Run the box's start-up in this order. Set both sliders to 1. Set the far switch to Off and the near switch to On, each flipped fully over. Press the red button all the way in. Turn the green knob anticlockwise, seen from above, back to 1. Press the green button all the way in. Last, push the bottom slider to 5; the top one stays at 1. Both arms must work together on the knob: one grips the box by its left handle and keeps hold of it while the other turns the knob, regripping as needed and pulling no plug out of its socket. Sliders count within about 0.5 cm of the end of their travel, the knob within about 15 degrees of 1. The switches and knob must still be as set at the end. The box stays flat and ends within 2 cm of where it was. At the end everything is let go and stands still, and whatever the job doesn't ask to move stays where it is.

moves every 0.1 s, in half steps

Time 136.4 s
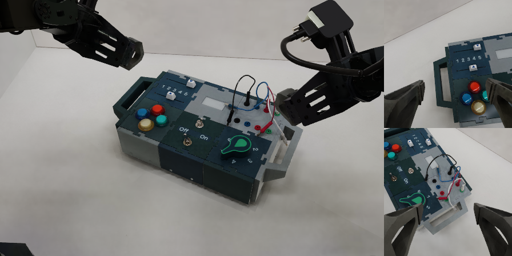C547 R541593354477572565413514453071 L470587382535566566581513444071

L525514510493498503460
L549530520487498504460
L593544536476498510460
L620554550469496513463
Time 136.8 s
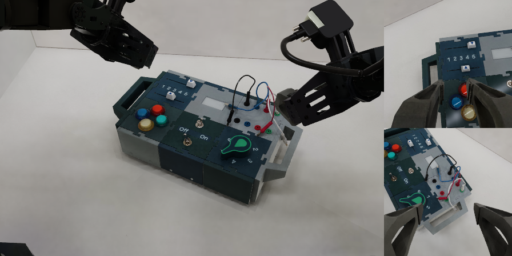C547 R541593354477572565413514453071 L480596386531575558583508445016

L633568554461496518475
L633576556454494519494
L614568549452490519500
L596560542452490519500
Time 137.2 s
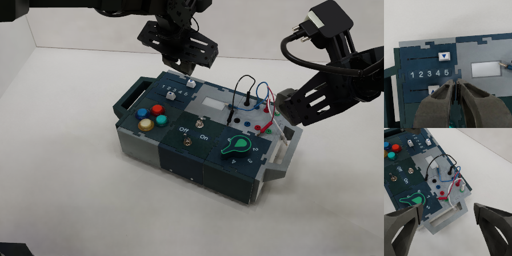C547 R541593354477572565413514453071 L501613395518593533585503447000

L569552538459490514500
L549554534468492511500
L518544529481494505500
L496534526492496501500
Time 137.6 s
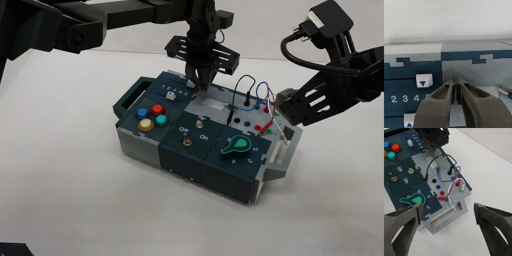C547 R541593354477572565413514453071 L508628398509599513587499450000

L491504521
L493484521505496497500
L497476518505498495500
L497476516505498497500
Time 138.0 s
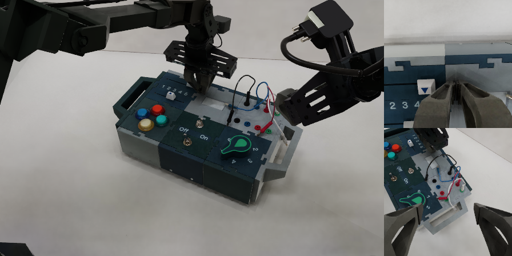C547 R541593354477572565413514453071 L507630399509599512587498451000

L497476518505498497500
L497476516507498497500
L498478514
L501482508
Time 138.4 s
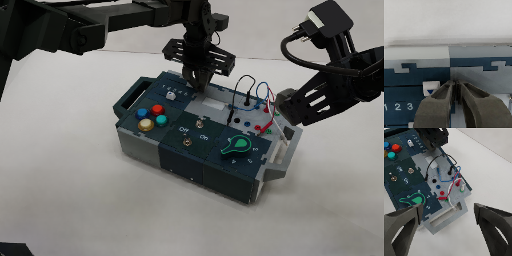C547 R541593354477572565413514453071 L506630400509599513587498451000

L505482505
L503482505
L503482505
L504486503
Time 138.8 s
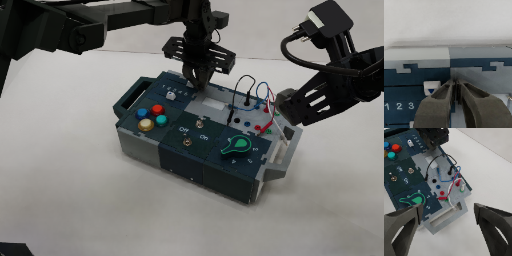C547 R541593354477572565413514453071 L506629401510599514587499451000

L502492500
L502496500
hold
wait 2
L483500503
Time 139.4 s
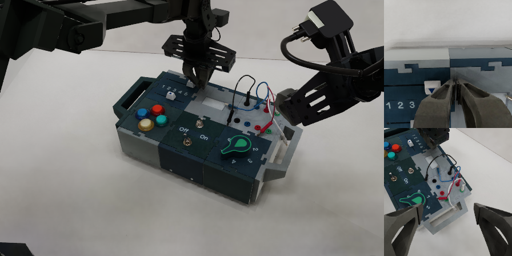C547 R541593354477572565413514453071 L507628401510598515587498451000

L466500511498498502500
L444502521
L425510526495498503500
L422510528495498503500
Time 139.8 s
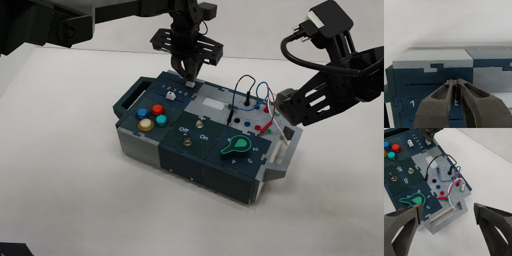C547 R541593354477572565413514453071 L499626406510598515588499452000

L423512526495498505500
L438512518
L451512514
L471510505
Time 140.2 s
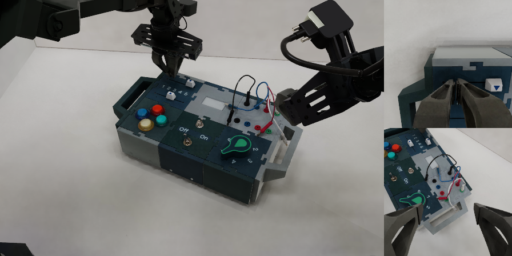C547 R541593354477572565413514453071 L489626410508599515588500453000

L484510499
L514512474493502503500
L540514454489502504500
L556512430485502508500
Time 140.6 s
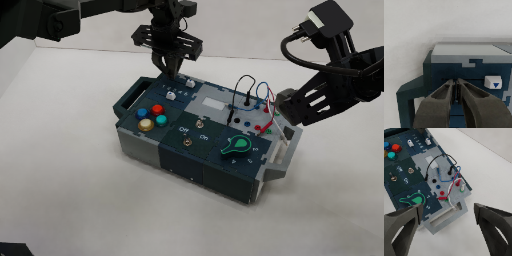C547 R541593354477572565413514453071 L491627408507599512589500454000

L563512413480502509500
L539512409473502514500
L512508413471502518500
L486510437473502516500
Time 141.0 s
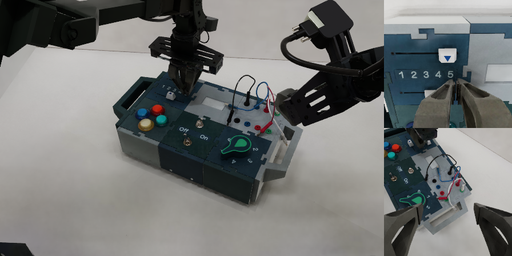C547 R541593354477572565413514452071 L497628394499600499588500452000

L474510463480500511500
L461510490487500506500
L448510506491500505500
L434510520491498503500
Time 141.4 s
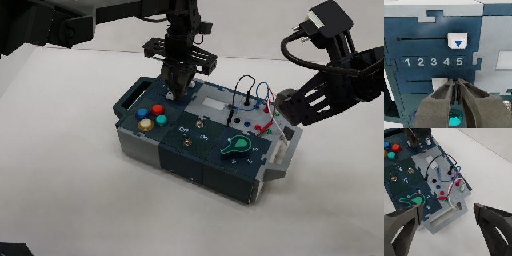C547 R541593354477572565413514452071 L492627393496600493588500452000

L425510524492498501500
L432510521494498501500
L442508519
L465508506
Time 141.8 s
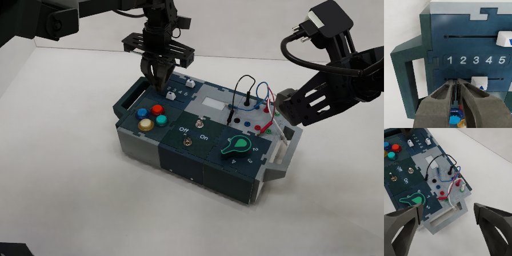C547 R541593354477572565413514452071 L482627398497600492588499453000

L482510497
L520508477515502492500
L550504457533502483500
L568498444545504475500
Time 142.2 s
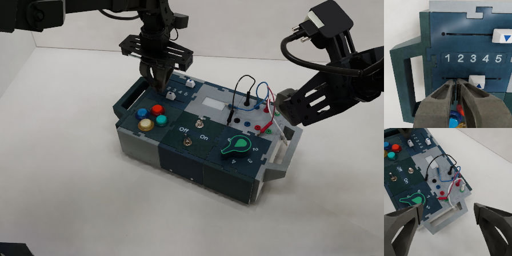C547 R541593354477572565413514452071 L485626396503600506589500454000

L571496435545506473500
L542504452525504484500
L515512472509502493500
L495522483
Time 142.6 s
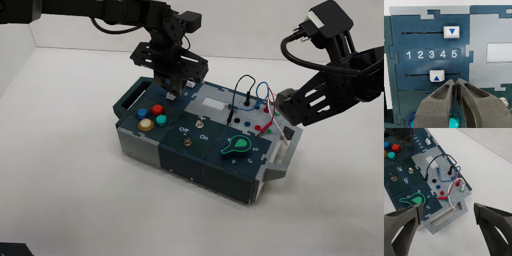C547 R541593354477572565413514452071 L493623390514596522587498451000

L492522489
L494518489
L494520489495498503500
L495516491
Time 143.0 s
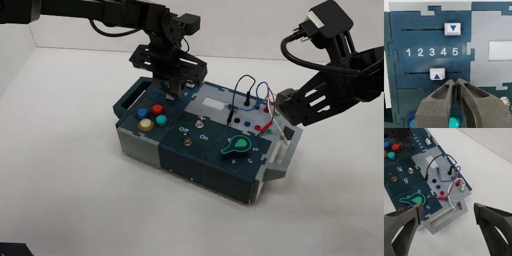C547 R541593354477572565413514452071 L493624389514597522588498452000

L497512493
L499510496
L499510496
L500510498
L500508498
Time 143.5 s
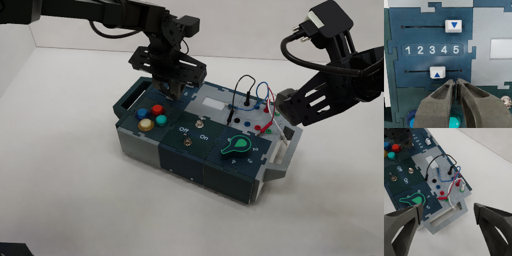C547 R541593354477572565413514452071 L492625389513597522588499452000

L500506498
L500502500
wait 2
L504506503482500509500
L508512503464500521500
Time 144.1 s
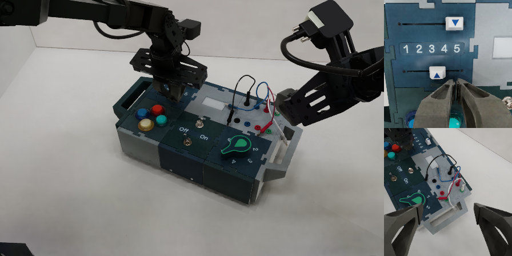C547 R541593354477572565413514452071 L492627388509599515588499452000

L511504508455500527500
L515494510453500529500
L515496510473502518500
L513502508491502505500
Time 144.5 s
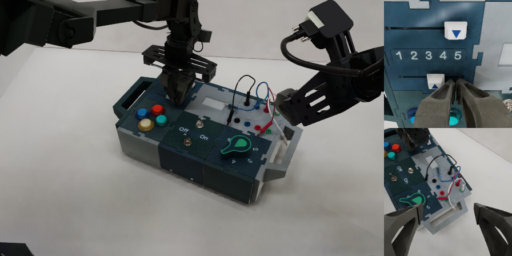C547 R541593354477573565413515452071 L493630389494599491588501453000

L513500508
L509498508
L509494508
L509490506
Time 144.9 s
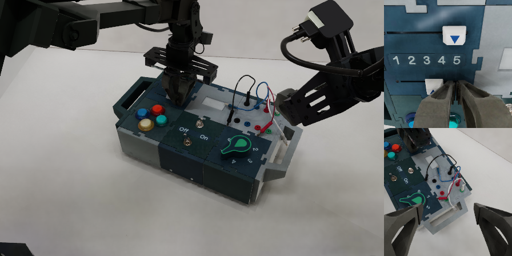C547 R541593354477573565413515452071 L493631390494599491588501453000

L507490507
L507490507
L509490506
L505492505
L504492503
L502494502
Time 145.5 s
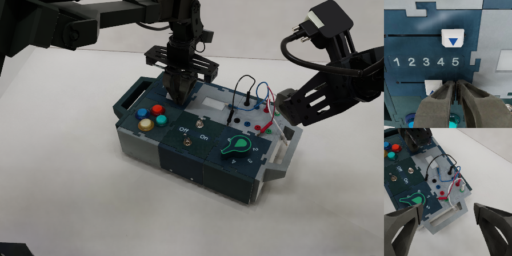C547 R541593354477573565413515452071 L494631390495600492588500453000

L502494502
L502496500
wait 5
L482496509
L465496519498500500500
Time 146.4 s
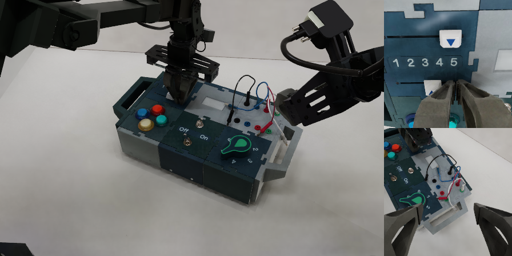C547 R541593354477573565413515452071 L494631390495600492587500451000

L445496527
L427498537
L427498537498494498500
L432498533498494498500
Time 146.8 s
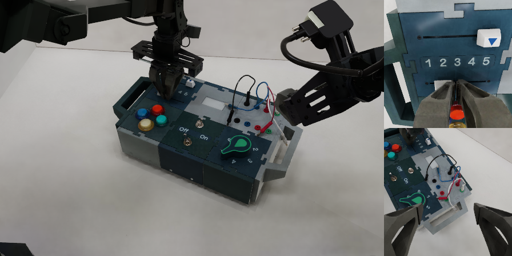C547 R541593354477573565413515452071 L486631395496599490587499450000

L452498523
L469498515
L514498500504496501500
L546500491508496499500
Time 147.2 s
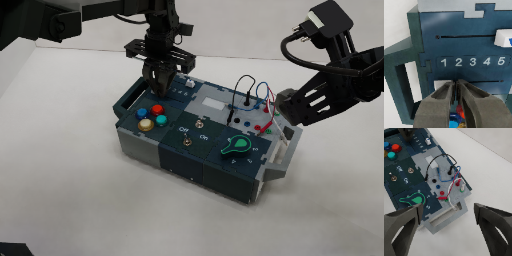C547 R541593354477573565413515452071 L484630396497600491588498452000

L583500489517498495500
L610502484520500491500
L605500501527500486500
L591498523532500481500
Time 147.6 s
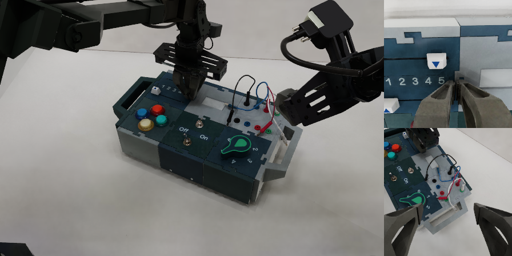C547 R541593354477573565413515452071 L502630395503600504587499451000

L548496538527498484500
L511494542518496489500
L478496537509496495500
L457496538
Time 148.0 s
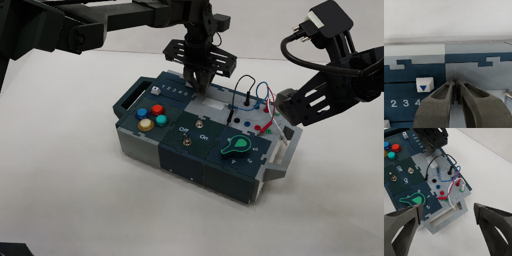C547 R541593354477573565413515452071 L506629400509599513587498451000

L437500538
L428498541500496502500
L425498536
L421500538
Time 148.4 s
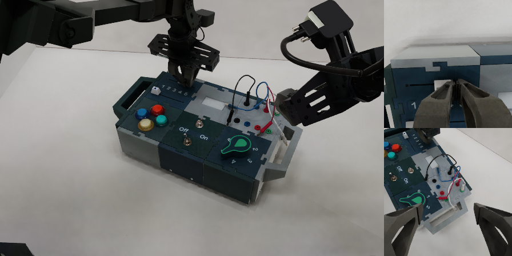C547 R541593354477573565413515452071 L497630405509599513587499450000

L427498537502494502500
L436498532502494502500
L454498521
L469498513
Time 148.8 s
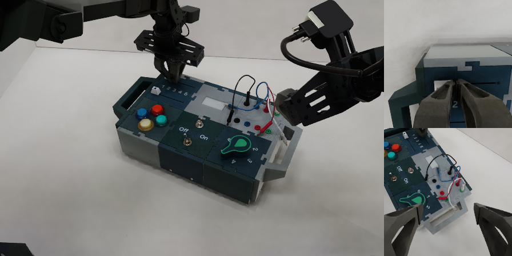C547 R541593354477573565413515452071 L491630409508599513587499451000

L497492491502496500500
L517488472507496497500
L519484444507498497500
L517484424507500497500
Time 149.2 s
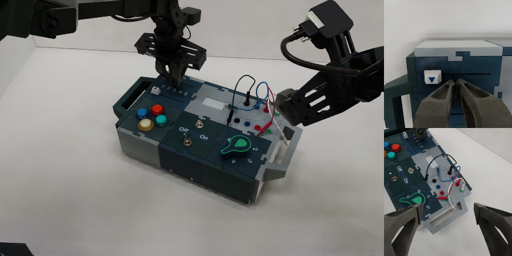C547 R541593354477573565413515452071 L492628403509598516588499452000

L507488420507500495500
L496490426509498493500
L490494440507498495500
L490498450
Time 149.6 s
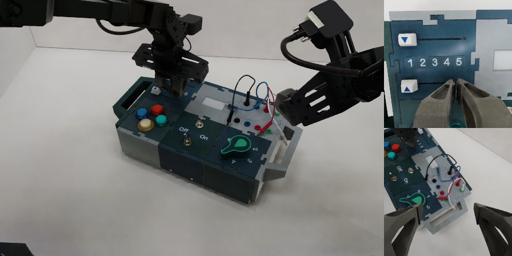C547 R541593354477573565413515452071 L493626392513597521587499451000

L493504466
L495504483
L493506491
L493504493
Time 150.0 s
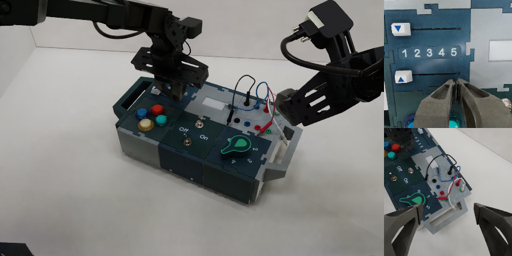C547 R541593354477573565413515452071 L493626389513597521587499451000

L493504495
L494502497
L496502499
L496502499
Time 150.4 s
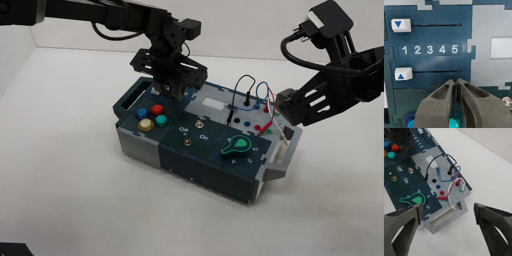C547 R541593354477573565413515452071 L493626388513597521588499452000

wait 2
L536500479501500496500
L572500459499500494500
L606500436502504490500
L622502425502506488500
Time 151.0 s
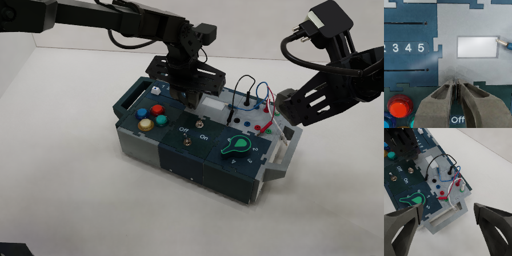C547 R541593354477573565413515452071 L504626382517596521588495453000

L587502425494504497500
L544504426487502506500
L503506458486500510500
L478504484490500511500
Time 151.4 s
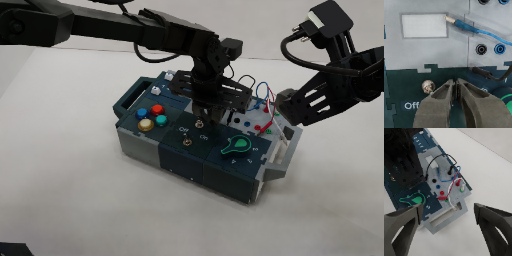C547 R541593354477573565413515452071 L512626370515598515587494451000

L471502503492500509500
L467502515495498505500
L464502521497498506500
L464500522497500504500
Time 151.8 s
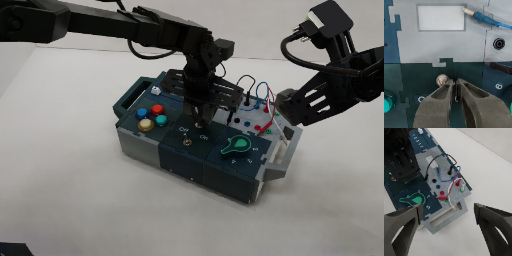C547 R541593354477573565413515452071 L507627372511599512588496452000

L468500519
L471502518497500504500
L480500511
L485502508
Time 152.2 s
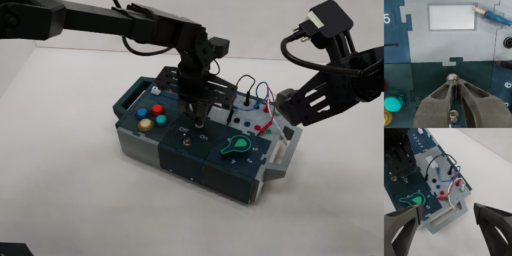C547 R541593354477573565413515452071 L505627373510599511587497452000

L499502496
L511504482495498503500
L491504470488498512500
L467504464481500519500
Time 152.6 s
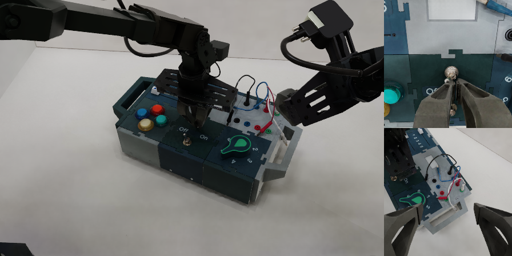C547 R541593354477573565413515452071 L503627369506600507588498453000

R498500498493506503500 L444502483479502517500
R497502495489510508500 L433500501481502515500
R493500491477524517500 L438500498481498515500
R488496488468534521500 L452498482481498515500
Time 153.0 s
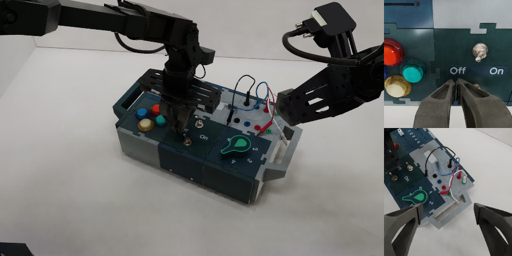C547 R542595353479578559408504462071 L493628367496600496588501453000

R484498483458546523500 L488498474486502510500
R481498479451554526500 L510500475493502505500
R482500477447564524500 L524502480
R482500475444572519500 L532502481502502500500
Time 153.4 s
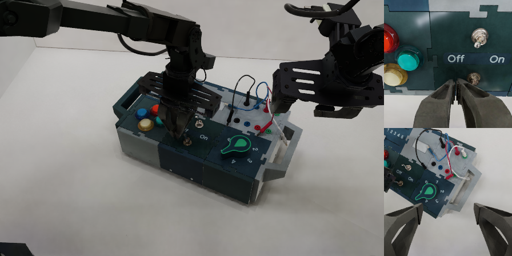C547 R541598348485591538402482504071 L494628363493599492588503453000

R480500472445578513500 L535502483504502499500
R480500472448580508500 L537504484
R482500473453578502500 L533504485503502496500
R482500473458574497500 L530504489
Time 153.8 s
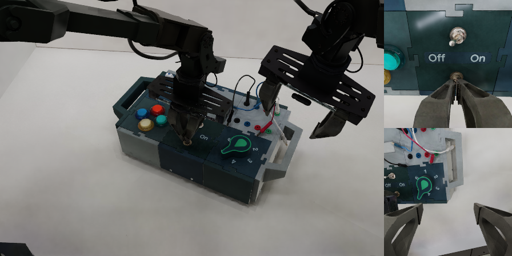C547 R539600342493599512420488558071 L498628361494600495588503452000

R483498477467566493500 L519504493
R485496479471558491500 L520502491
R488494488481540493500 L499498504
R491494492489526494500 L481492517498502500500
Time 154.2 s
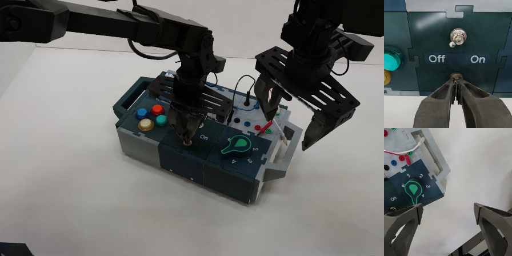C547 R537600338500600496444503583071 L498628361494600495588503452000

R480502511496512497500 L464486537498500498500
R467510527 L451478553501498496500
R452520547 L442476580508498489500
R444526558 L439474598514498486500
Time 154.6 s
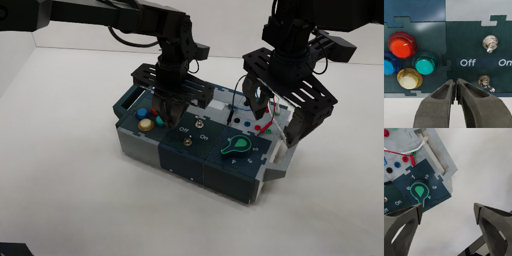C547 R532604343501600494448506585071 L489625370497600496588501452000

R439538561 L446482597519498485500
R439546563 L449490589520498487500
R456554544 L473494556513500492500
R474560524 L489494529507500495500
